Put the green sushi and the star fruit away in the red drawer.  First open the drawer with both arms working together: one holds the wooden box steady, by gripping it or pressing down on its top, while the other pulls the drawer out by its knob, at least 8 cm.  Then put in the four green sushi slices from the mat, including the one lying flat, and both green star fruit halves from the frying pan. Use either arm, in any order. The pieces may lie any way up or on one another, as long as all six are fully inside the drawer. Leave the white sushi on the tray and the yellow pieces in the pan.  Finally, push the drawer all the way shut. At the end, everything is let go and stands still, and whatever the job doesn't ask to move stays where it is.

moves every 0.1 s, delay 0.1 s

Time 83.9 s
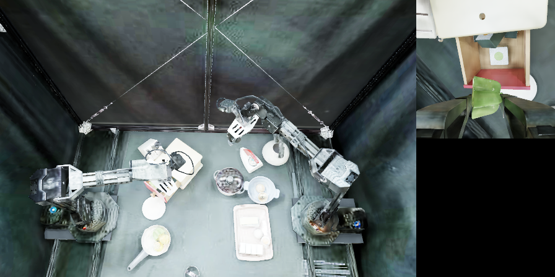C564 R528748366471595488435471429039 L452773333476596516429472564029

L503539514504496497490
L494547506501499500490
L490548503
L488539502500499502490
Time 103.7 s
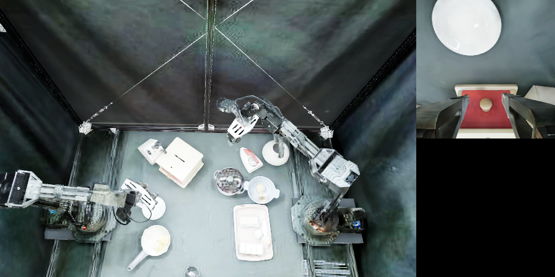C564 R528748366471595488435471429039 L452786327529590534579498439039

done
